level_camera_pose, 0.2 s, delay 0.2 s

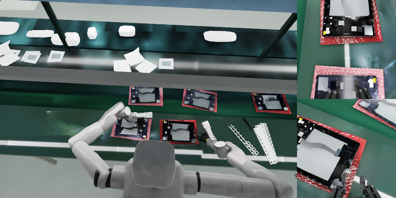R 387 1230 413, -20 76 61, 93 -6 37, 30. L -8 1253 491, 55 84 -2, -3 0 -100, 30. Camera 1317, 1 87 50, 100 -2 0
R597807353480576561593494537030 L498813373555584498497500400030

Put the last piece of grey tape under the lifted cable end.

R602809351487575564596495526031 L495814373552585498496501400031
